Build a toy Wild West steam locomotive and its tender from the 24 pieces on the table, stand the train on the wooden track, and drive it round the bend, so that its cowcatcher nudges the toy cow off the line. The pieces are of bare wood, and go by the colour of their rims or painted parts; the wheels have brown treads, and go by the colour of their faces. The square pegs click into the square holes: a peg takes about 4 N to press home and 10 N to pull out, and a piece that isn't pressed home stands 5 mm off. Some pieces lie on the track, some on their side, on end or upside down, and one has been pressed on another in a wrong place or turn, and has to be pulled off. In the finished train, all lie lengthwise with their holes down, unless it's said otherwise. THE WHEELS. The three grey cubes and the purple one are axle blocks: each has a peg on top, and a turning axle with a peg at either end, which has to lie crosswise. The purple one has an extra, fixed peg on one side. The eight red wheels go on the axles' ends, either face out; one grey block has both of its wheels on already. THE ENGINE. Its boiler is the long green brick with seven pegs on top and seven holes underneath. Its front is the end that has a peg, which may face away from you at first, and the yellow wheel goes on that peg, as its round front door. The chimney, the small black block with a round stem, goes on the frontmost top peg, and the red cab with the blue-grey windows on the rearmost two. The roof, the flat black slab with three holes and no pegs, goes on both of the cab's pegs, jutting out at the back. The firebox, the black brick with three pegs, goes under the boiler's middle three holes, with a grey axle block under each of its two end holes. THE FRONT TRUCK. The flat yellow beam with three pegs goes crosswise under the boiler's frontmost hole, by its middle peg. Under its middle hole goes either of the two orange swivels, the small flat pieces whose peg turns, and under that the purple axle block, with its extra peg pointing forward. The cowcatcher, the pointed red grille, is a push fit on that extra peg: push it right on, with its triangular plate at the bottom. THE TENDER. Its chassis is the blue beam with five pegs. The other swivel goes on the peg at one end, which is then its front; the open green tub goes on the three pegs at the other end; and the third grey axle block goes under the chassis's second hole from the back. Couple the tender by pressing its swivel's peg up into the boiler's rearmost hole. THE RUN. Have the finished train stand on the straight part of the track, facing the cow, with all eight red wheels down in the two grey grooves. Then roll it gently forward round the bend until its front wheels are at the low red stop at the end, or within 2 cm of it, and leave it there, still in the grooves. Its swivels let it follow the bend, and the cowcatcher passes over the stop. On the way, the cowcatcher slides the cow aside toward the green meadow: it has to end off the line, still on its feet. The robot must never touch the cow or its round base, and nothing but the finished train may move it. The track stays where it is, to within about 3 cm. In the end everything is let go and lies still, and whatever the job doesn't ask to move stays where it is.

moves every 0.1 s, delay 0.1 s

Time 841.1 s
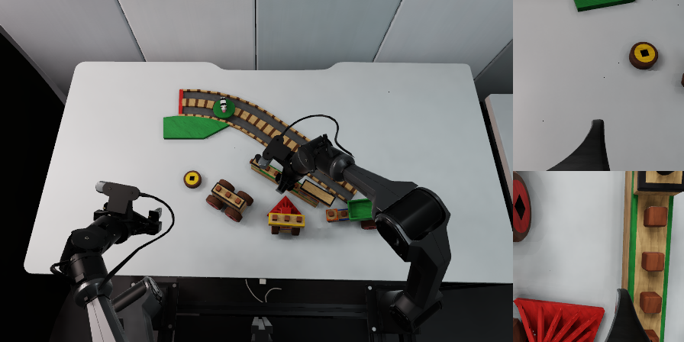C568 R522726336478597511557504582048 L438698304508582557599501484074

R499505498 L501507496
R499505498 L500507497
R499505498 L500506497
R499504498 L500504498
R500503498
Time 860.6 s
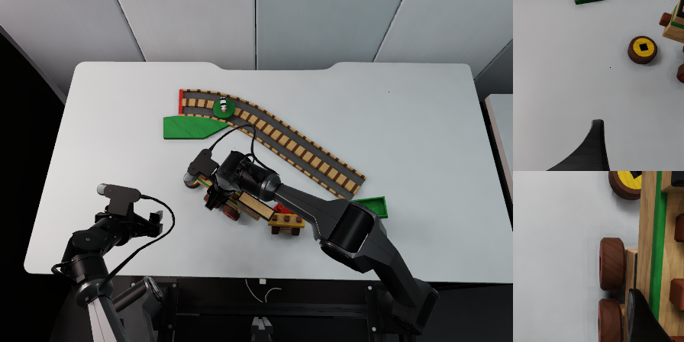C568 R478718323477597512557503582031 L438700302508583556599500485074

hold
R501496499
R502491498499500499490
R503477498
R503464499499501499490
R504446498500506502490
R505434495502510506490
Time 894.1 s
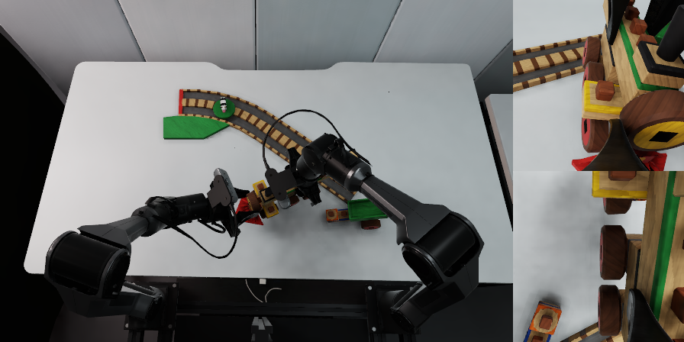C568 R525706323489599504461492592031 L499706306580552530543486411051

L501501496
L501501497
L501501500
hold
hold
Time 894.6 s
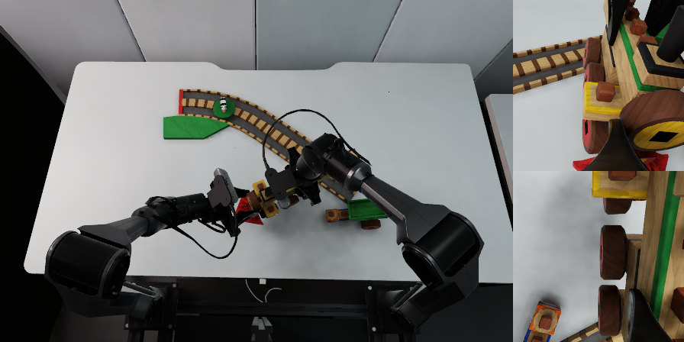C568 R525706323489599504462492592031 L500706306580551531543487411051

hold
hold
L502500500
R500500499 L504500501
R491499495498501504490 L507496503500499499490
R482497491497502507490 L509492505501499496490
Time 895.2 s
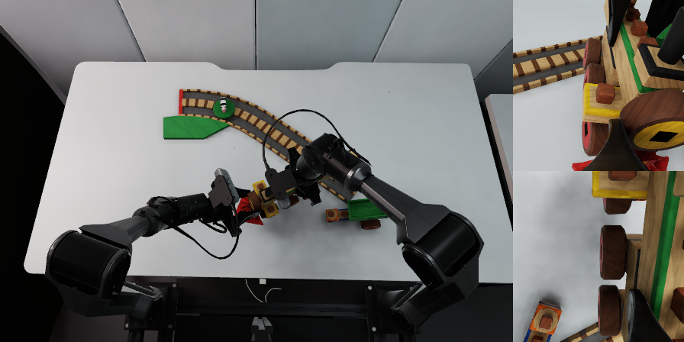C568 R525706323489599504461492592031 L500706306580552531543486411051

R473495487496502511490 L510487506501499494490
R465492483495503514490 L511483507502500493490
R466492484495502512490 L510484506503501493490
R467492485496502511490 L510484505503501494490
R482494492499500505490 L506492503502502497490
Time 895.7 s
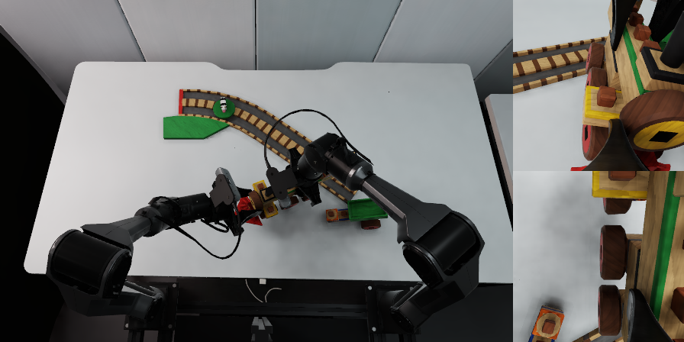C568 R525707323487599502463493593031 L501706306580551532545484412051

R497497500502498499490 L502499500501502501490
R499497501502498498490 L501500500
R501498501502498498490 L500501499501502502490
hold
R498498499
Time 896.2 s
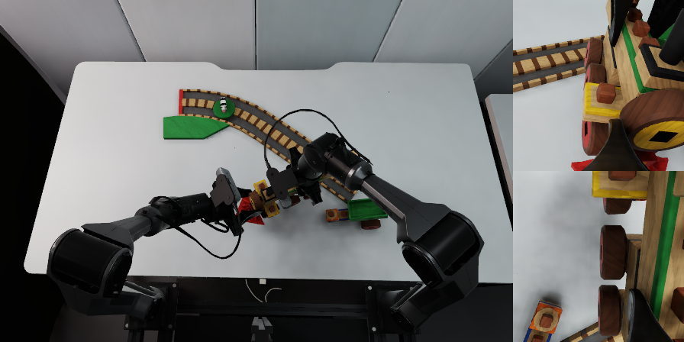C568 R526707324489599504461492592031 L501706306580552531544485412051

R498498499
R498498499
R498498499
R498498499
R498498499
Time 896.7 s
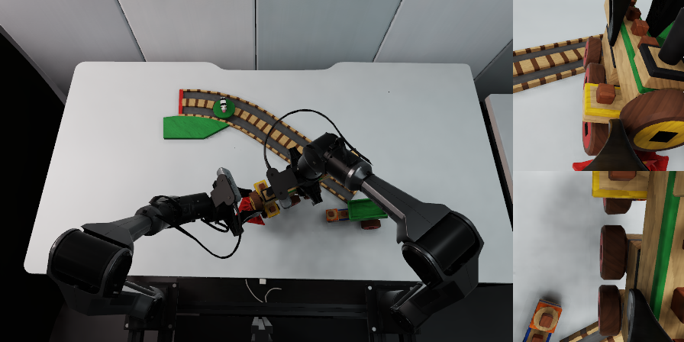C568 R526707324489599504461492592031 L501706306580552530543486411051

R498499499
R498498499
R498498499
R498499500
R498499500
hold
R492498496499501503490 L502496502500497493490
R485497493498501506490 L504493503500495487490
R478496490497502508490 L506490503503494492490
R473494487496502510490 L507487504507495500490
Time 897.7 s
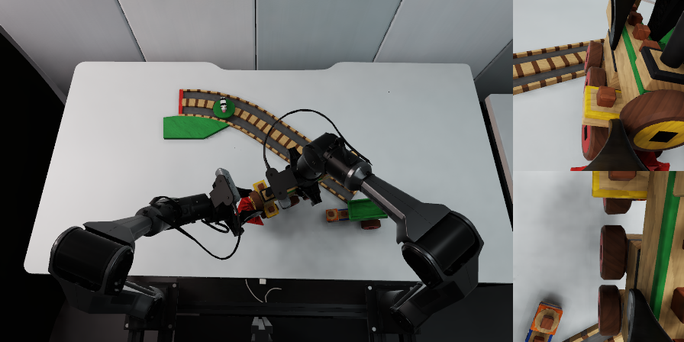C568 R525706323488599503462493592031 L501706306581548533546484412051

R470493486496502511490 L508486505501500499490
R466492484495504513490 L508484507496506495490
R463491482494505514490 L509482507503508491490
R460491480494505514490 L511481506511507489490
R461491481495504513490 L511482506507500486490
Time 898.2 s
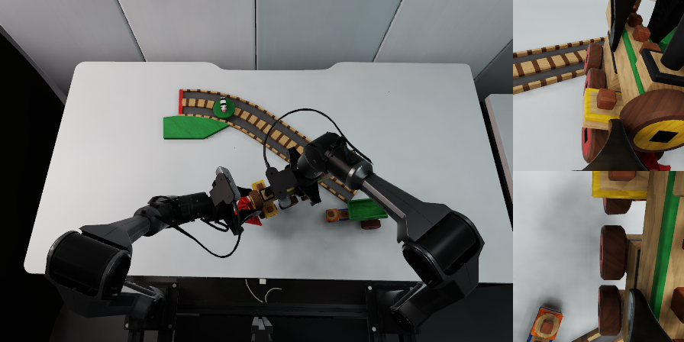C568 R525706323486599502463493593031 L501705307581550531543485411051

R461491481496503513490 L510482506501495484490
R461491481496503513490 L511482505503495492490
R462491481496503512490 L512483504506495500490
R462491482496503512490 L512483506504499498490
R461490481496504512490 L511483507502503492490
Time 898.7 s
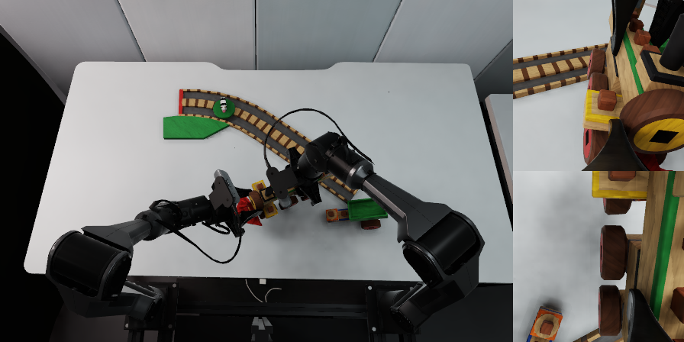C568 R525706323485599502461492592031 L502705306579549537548487413051

R480495490498503505490 L506493504500505496490
R499500499502501498490 L501502500498506502490
R502500500502500497490 L501504500498504503490
R504500502502499497490 L500505499499503503490
R503500502502498498490 L500504499
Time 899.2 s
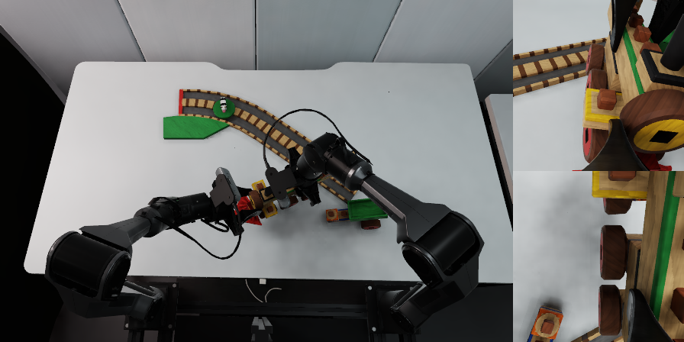C568 R525706323487599503463492592031 L501705307579552532545486412051

R503500501 L500503499
R503501501 L500503499
R503501501 L500503499
R503501501 L500503499
R503501501 L500503499
R502501501 L500503499
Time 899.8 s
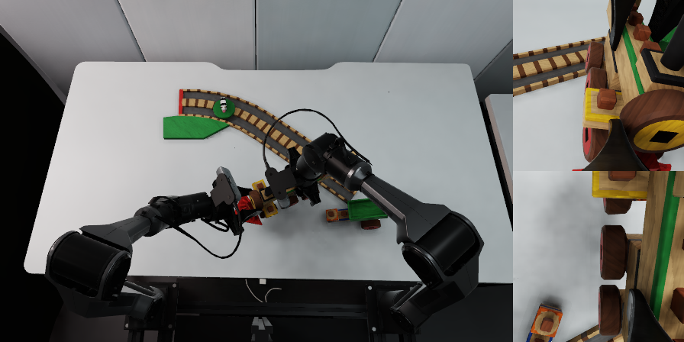C568 R525706323488599503462492592031 L501706307580552532544486411051

R502501500 L500502499
L500502499
hold
hold
hold
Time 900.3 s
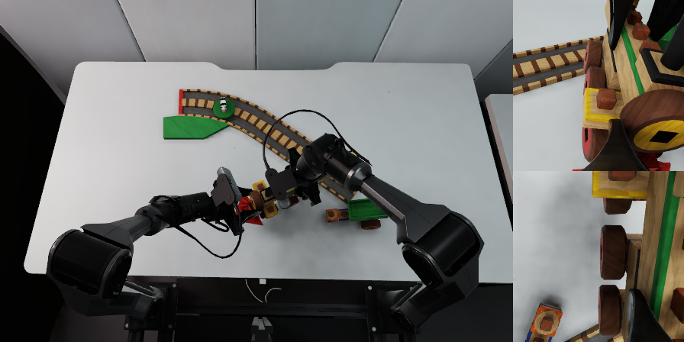C568 R525706323488599504462492592031 L501706307580552531543486411051

hold
R500500500 L499500500500500500524
R499500500 L500500500500500501524
L500500500500500500516
R500500500499503500490
R500500501499504500490 L500500500
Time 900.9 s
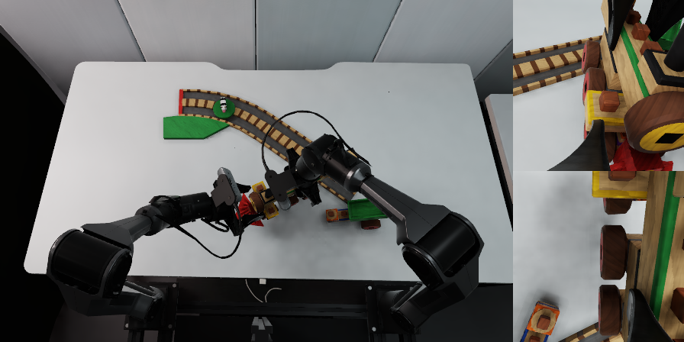C568 R525706323488599504459491591031 L501706306580552531543487411074

R501500501499504500490 L500500499499500500500
R501500501499503500490 L498498497
L496496495498500499500
L486491496500498500500
L476487498502496501500
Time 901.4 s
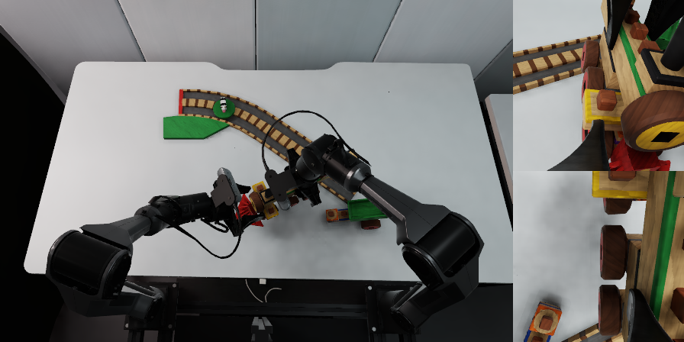C568 R525706323488599504460492591031 L500705306580552530543487411074

R500500500499501500490 L463480514510488505500
R500500500499502500490 L455476529517480508500
R503501503498505499490 L446473537522473511500
R506502507498509499490 L439473538523470512500
R510502518497518499490 L433474533520468513500
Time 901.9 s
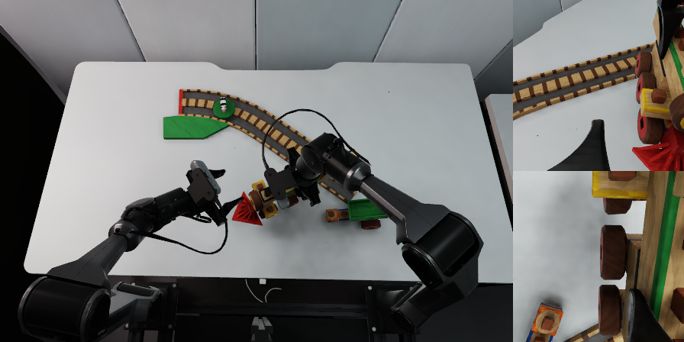C568 R525706324489599503465493593031 L484695318563547562565513425074

R513502527496525499490 L429475527517467513500
R516501537496534499490 L424481518512466513500
R519501542496539499490 L421485511508465513500
R523502544496542499490 L420493499502465513500
R526503543495543499490 L420498491498465512500
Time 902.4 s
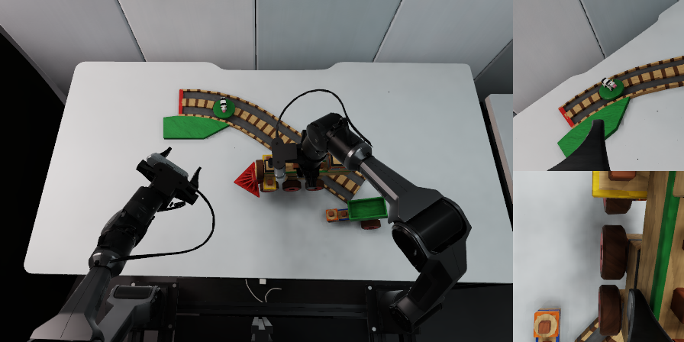C568 R532706338491600503510498599031 L455687330518539590586539466074

R529505542496543500490 L423507479492466510500
R530506542496543500490 L426513470488467507500
R526510531497534499490 L437522456482470502500
R522514520496524498490 L448529447477472498500
R514514508497512498490 L469533447476479493500
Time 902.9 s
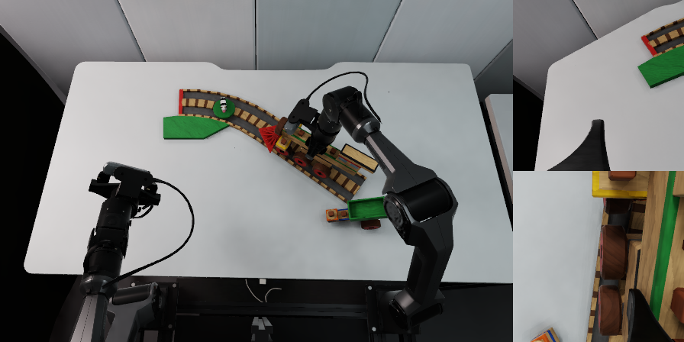C568 R542709352493600503559502581031 L428690322476550583588547497074

R506509502498505499490 L490527459481490490500
R502506499 L505528459481495484500
R501503498 L526524468482504476500
R501503498 L545520474483510468500
R501503499 L547507490492514470500
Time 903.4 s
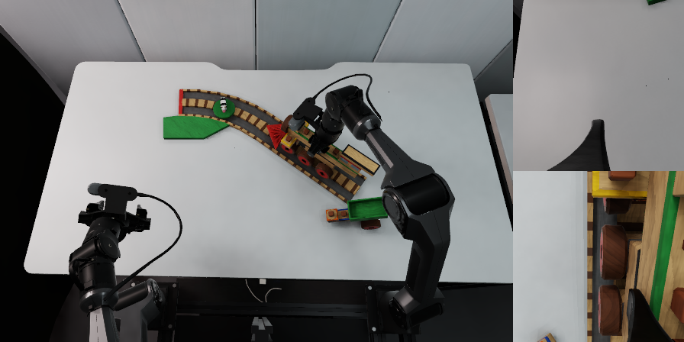C568 R545713353494600500564503576031 L427701304482579558597525495074

R500502499 L541496500498513474500
L526494504501509484500
L515494504502505490500
L508497502501502495500
L505498501501501497500
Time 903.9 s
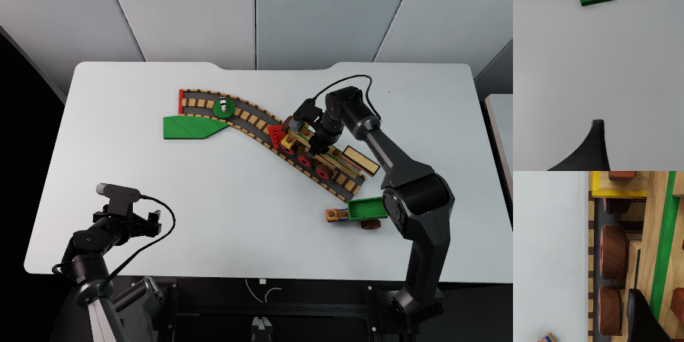C568 R545713353494600500564504576031 L437699303505582557599504484074

L504498501
L504499501
L504499500
L503499500
hold
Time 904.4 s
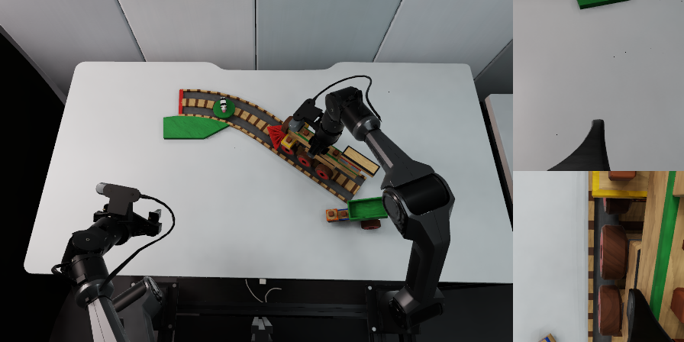C568 R545713353494600500564504576031 L437699303507582557599503484074

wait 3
R499501501
R498503501
R498505501
R498506500
R499508500500499500490
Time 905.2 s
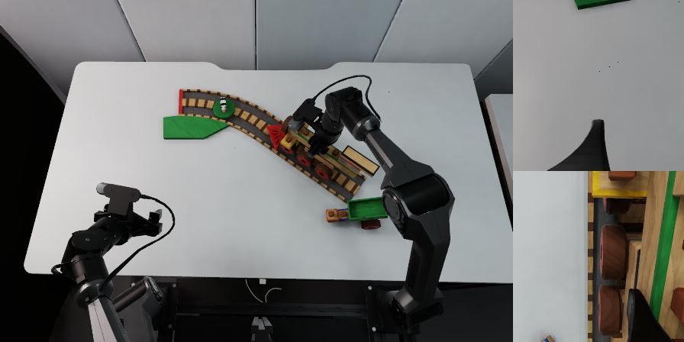C568 R545714353494600501564503577031 L438699303507582557599502484074

R499509499
R499509499
R499509499
R499508499
R500507499
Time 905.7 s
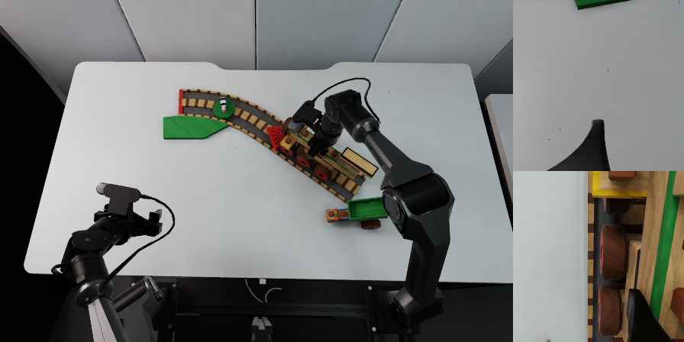C568 R545715353494600501564503577031 L438699303507582557599502484074

R500506499
R500505500
R499504500
R499504500
R499504500
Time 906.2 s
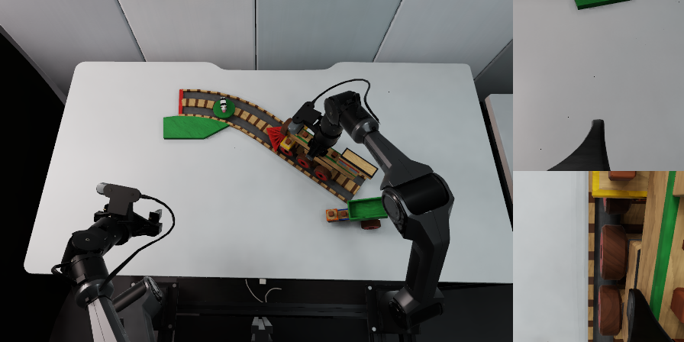C568 R545716353494600501564503577031 L438699303507582557599502484074

R500503500
hold
hold
R498501501500499501514
R496501501500499502507
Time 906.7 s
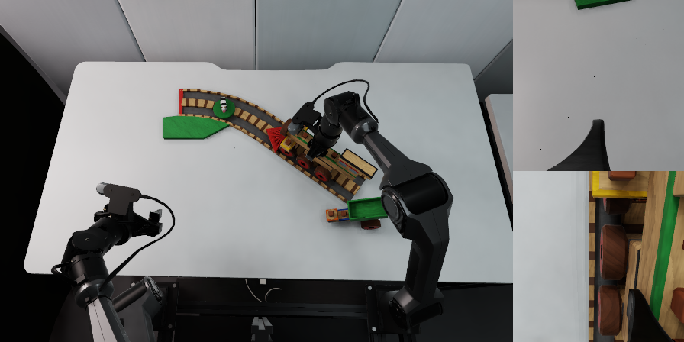C568 R544717353494600501564503577034 L438699303507582557599502484074

R497501502503499505500
R500503499504500508500
R503505497505501510500
R505506496506501511500
R506507495504501508500
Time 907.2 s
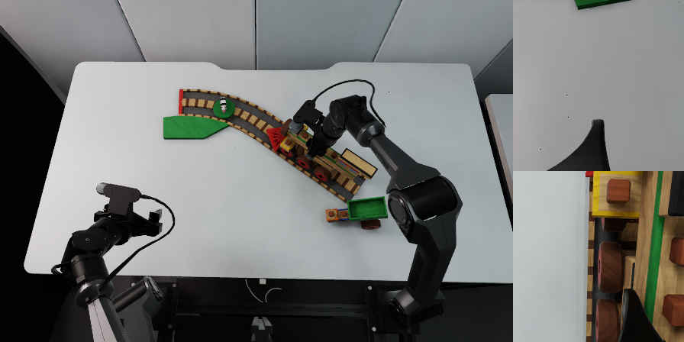C568 R543715354483598511563502578038 L438699303507582557599502484074

R506507494501501505500
R505507494499501502478
R505507494497501501478
R505508495497501500486
R505508495497501500486
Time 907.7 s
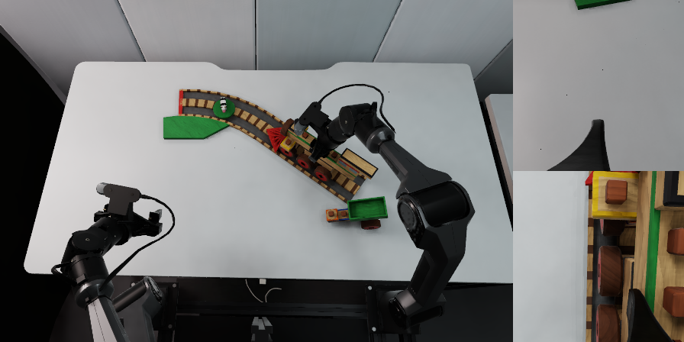C568 R543715354478596515563503578031 L438699303507582557599502484074

R505508495497501500486
R505508495
R505507495
R505507495
R504507496
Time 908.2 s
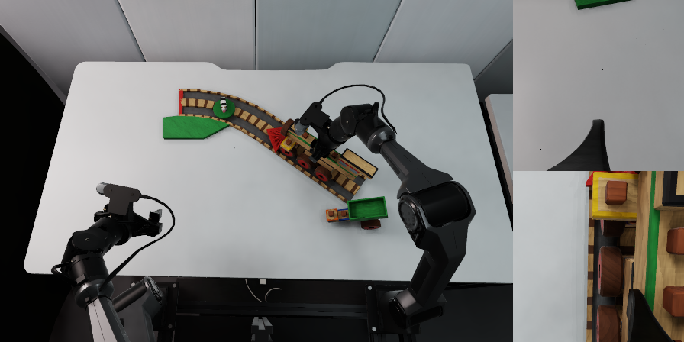C568 R544715354477596515563503578031 L438699303507582557599502484074

R503506496
R503506497
R503506497
R502506497
R502505497
R502505497
R502505497
R502505498
R502505498
R502504497
R502505497
R502505498
R501505498
R501505497
R501505498
R498503499
R495500501
R490500505
R484500509
R478500512
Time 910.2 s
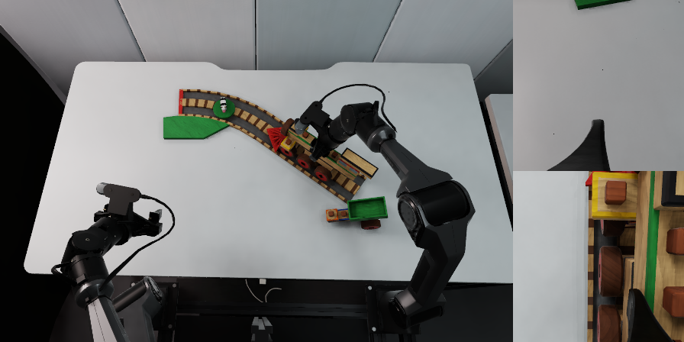C568 R543715355477596513564505577031 L438699303507582557599502484074

R475500514
R474500515
R473500516
R474500515
R475500514
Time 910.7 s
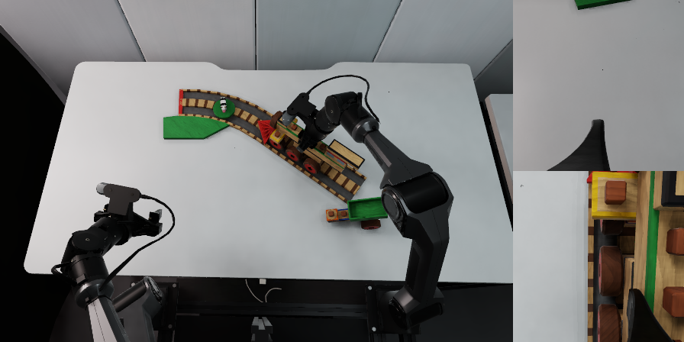C568 R534715361477596513564505577031 L438699303507582557599502484074

R477500513
R478500512501499500490
R482500510
R484500508
R489500504
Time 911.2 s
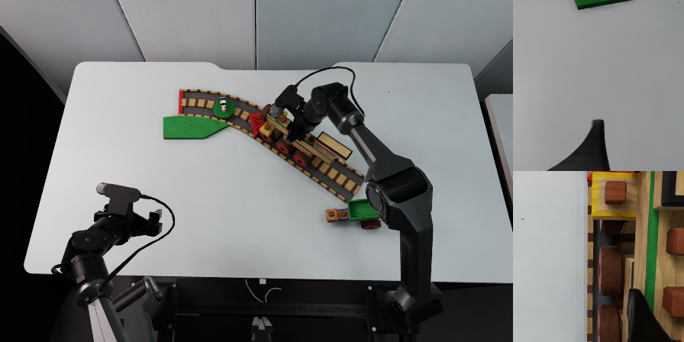C568 R528715366477596513564505577031 L438699303507582557599502484074

R492500502
R494500501
R494500500
R494500500
R494500500
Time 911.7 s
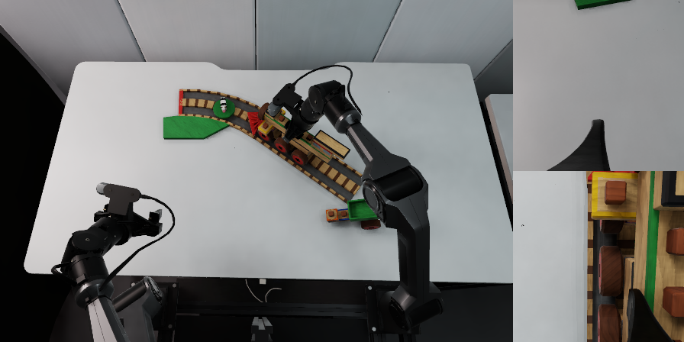C568 R527715367477596513564505577031 L438699303507582557599502484074

R495500500
R496500500
R498500500
hold
hold
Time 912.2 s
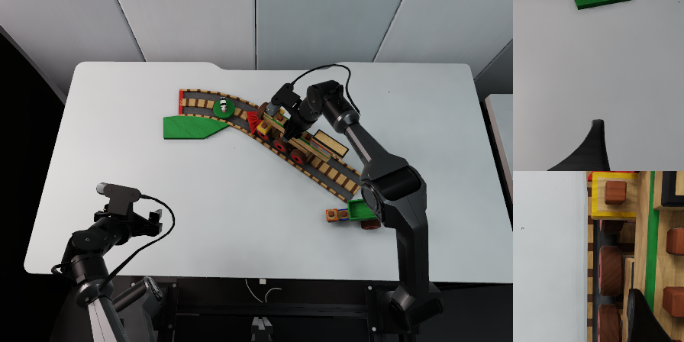C568 R526715367477596514564504577031 L438699303507582557599502484074

hold
R500499500500500500524
R499498500500500501524
R499497501501500501516
R499490503
R499487503503500501500
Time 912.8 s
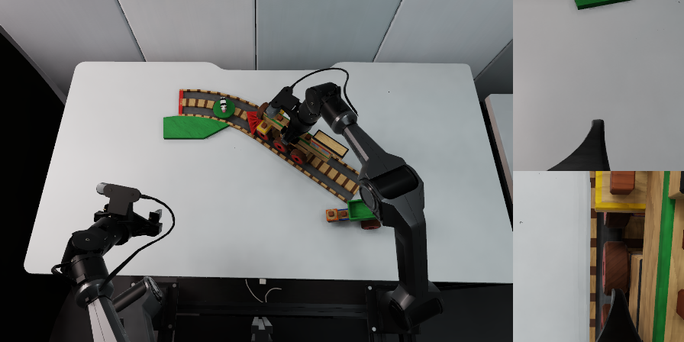C568 R527719366479597511564506577054 L438699303507582557599502484074

R499487503
R501483501502500501500
R504480500
R507468498
R508456497502499501500
R523440493505495501513
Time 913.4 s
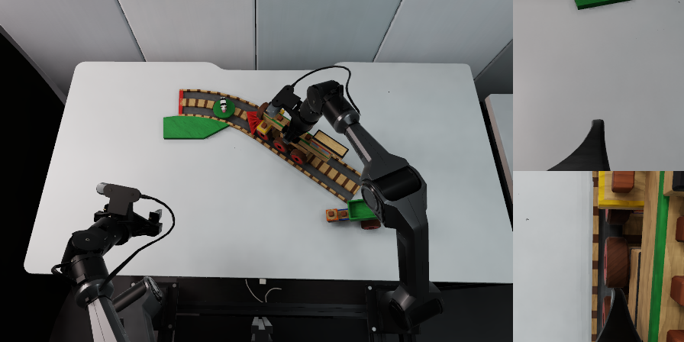C568 R528713365478597510563506577054 L438699303507582557599502484074

R538428489509491501513
R555432479511487499506
R564441470510484497500
R569460458507481494500
R570474451505479493500
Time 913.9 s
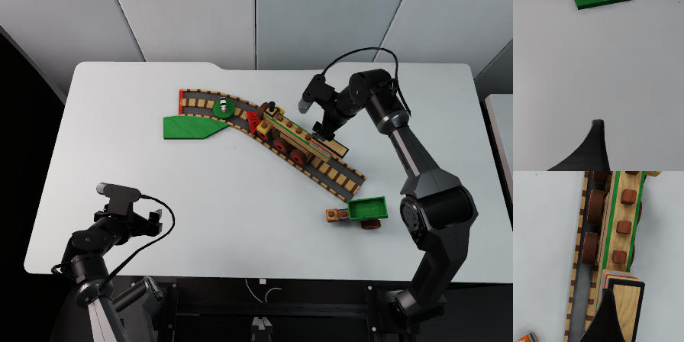C568 R549689355480596517549495587066 L438699303507582557599502484074

R567490442502478492500
R564499437500477492500
R557511433498476493500
R552519431497475494500
R542531434494477497500
